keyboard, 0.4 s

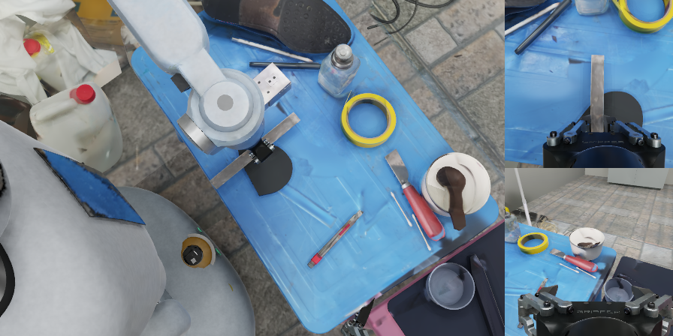R 220 818 -11, 46 57 68, 84 -2 -55, 103. L 7 929 278, 13 98 11, 66 0 -75, 20. Camera 972, 0 97 25, 100 0 0

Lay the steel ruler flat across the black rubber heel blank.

L> d6 s8 e1 x20
